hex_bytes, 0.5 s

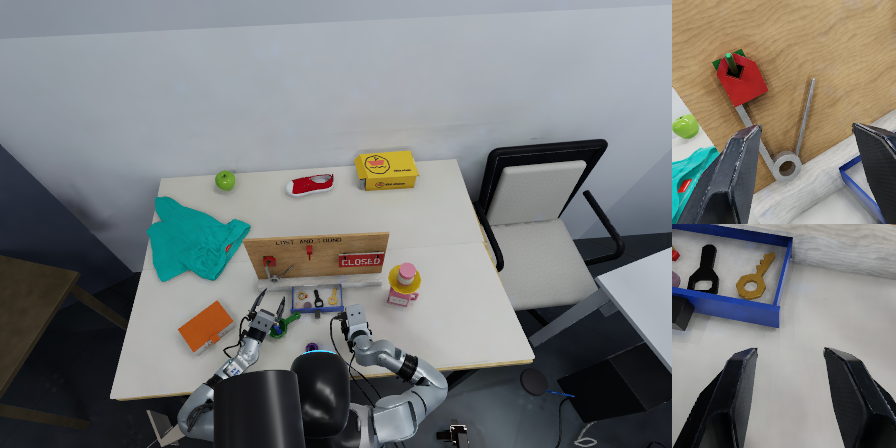R 38 1111 385, -19 63 76, 97 1 24, 39. L -187 1031 423, 33 -5 94, 89 35 -30, 53. Camera 1177, -1 84 55, 100 1 0

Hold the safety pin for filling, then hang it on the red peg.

80080080080080080081581C7438C4B927CF56A553
